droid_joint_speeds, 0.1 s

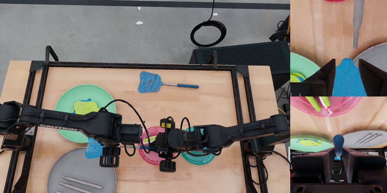R joints 4 89 44 1 3 5, -23 -55 121, 0 75 -66, -100 1 1, 12. L joints -1 113 94 -70 -1 -1, -13 82 123, 0 -3 -100, -100 0 0, 29. Camera -189 -28 1021, 37 0 -93, 2 -100 1

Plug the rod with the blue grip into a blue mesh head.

[0.00, 0.00, 0.00, 0.00, 0.00, 0.00, 1.00, -0.05, 0.05, 0.09, -0.07, 0.00, 0.01, 0.71]
